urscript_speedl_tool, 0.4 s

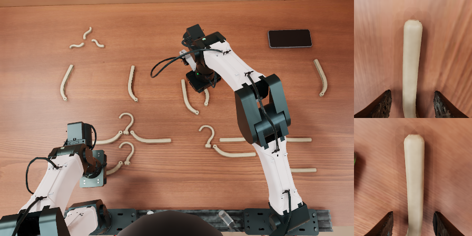R 61 917 413, 0 100 0, 85 0 53, 38. L -260 915 127, 1 100 -1, -6 1 100, 39. Camera 930, -3 95 31, 100 3 0

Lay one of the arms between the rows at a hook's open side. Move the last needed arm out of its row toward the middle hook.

speedl(in_tool([0.027, 0.000, -0.082, -0.01, 0.14, 0.17]), a=5) # right
rq_move(148) # right
speedl(in_tool([0.002, 0.031, -0.053, -0.12, 0.03, 0.20]), a=5) # left
rq_move(149) # left
